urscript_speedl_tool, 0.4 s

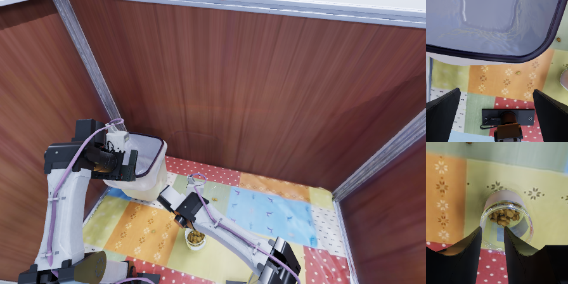R -61 718 246, 2 90 43, 99 3 -10, 26. L -303 559 339, 5 87 49, 100 0 -9, 87. Camera 871, 2 74 67, 100 -3 0

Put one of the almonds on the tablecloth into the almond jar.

speedl(in_tool([0.082, -0.076, 0.192, 0.33, 0.42, -0.51]), a=5) # right
rq_move(178) # right
speedl(in_tool([0.000, 0.000, 0.000, 0.00, 0.00, 0.00]), a=5) # left
rq_move(0) # left
